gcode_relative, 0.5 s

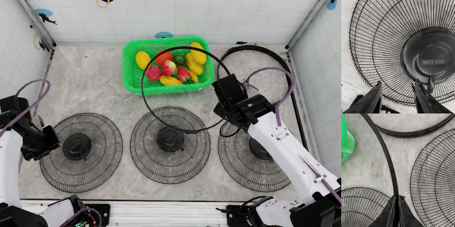R 328 -206 177, 47 -17 -87, -53 -83 -13, 4. L 199 387 135, 6 3 -100, 58 -82 1, 33. Camera -1 -5 857, 42 0 -91, 1 -100 0

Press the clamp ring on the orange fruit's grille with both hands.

T1 G91 G1 X-21.3 Y115.2 Z-28.4 A-2.5 B1.2 C15.6 S0.0
T2 G91 G1 X-20.8 Y73.6 Z-2.4 A0.4 B1.4 C-0.6 S34.6
